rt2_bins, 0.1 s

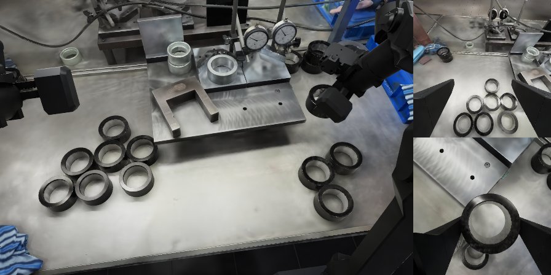R 392 -327 134, 25 27 -93, 70 -71 -1, 71. L 351 238 290, 78 3 -62, 4 -100 1, 86. Camera 10 -11 628, 54 -6 -84, -12 -99 -1

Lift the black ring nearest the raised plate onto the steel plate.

0 132 134 127 126 128 117 80 128 128 128 128 128 128 0
